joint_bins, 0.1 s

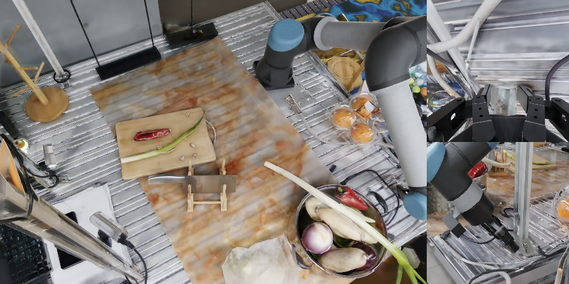R joints -165 -38 66 -82 -80 1, 551 336 26, -60 2 -80, 15 -98 -14, 39. Camera 787 -430 1036, -45 11 -89, 17 98 4

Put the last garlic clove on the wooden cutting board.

127 128 124 132 128 129 118
